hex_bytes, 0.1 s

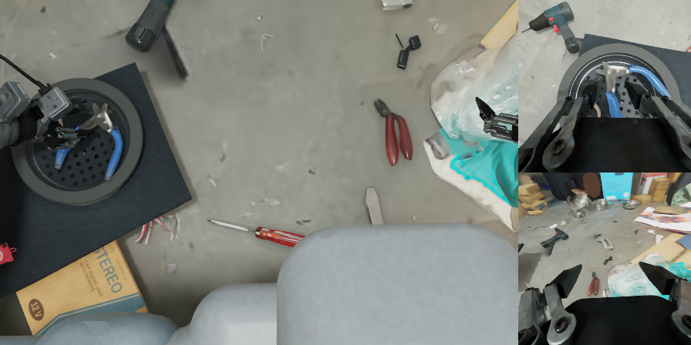R 407 1008 379, -24 59 77, 96 1 29, 101. L -332 1162 372, 42 85 32, 60 0 -80, 49. Camera 1373, 0 97 23, 100 0 0

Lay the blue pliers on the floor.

8008008008008008000007DD7F182A8077FF80287F
